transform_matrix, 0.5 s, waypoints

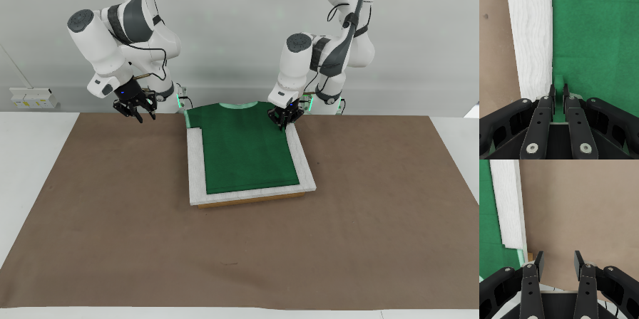R 398 -343 206, -2 21 -98, 14 -97 -21, 44. L 349 135 119, 0 1 -100, 13 -99 -1, 12. Camera 1059 -38 880, -59 1 -81, 0 100 2
right matrix: 0.990 0.139 -0.019 0.398 0.140 -0.968 0.210 -0.343 0.011 -0.211 -0.978 0.206; gripper: 0.044
left matrix: 0.991 0.131 -0.004 0.349 0.131 -0.991 0.008 0.135 -0.003 -0.008 -1.000 0.119; gripper: 0.012

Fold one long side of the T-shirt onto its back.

right matrix: 0.990 0.138 -0.017 0.398 0.139 -0.968 0.210 -0.343 0.012 -0.210 -0.978 0.206
left matrix: 0.992 0.129 -0.019 0.358 0.130 -0.977 0.172 0.054 0.004 -0.173 -0.985 0.206; gripper: 0.000
